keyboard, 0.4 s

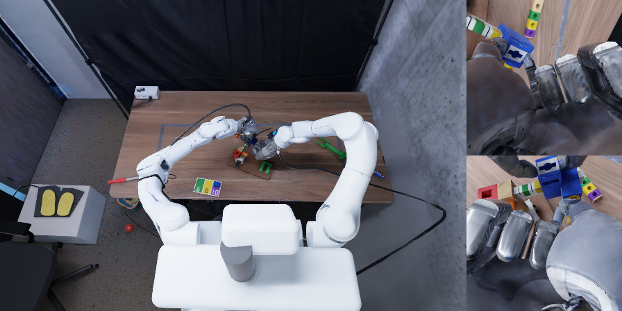R 101 1205 725, -46 42 78, 47 -63 62, 0, tips -41 -164 230, -42 -167 233, -25 -147 137, -3 -149 133, 15 -155 126. L 53 1181 746, -20 96 20, 66 -2 75, 25, tips -71 149 226, -72 185 227, -35 153 129, -16 156 127, 5 164 120. Camera 1321, -2 88 48, 100 2 0

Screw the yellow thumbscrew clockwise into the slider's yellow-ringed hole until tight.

R> a8 r7 s1 k3 q1 j3 L> x25
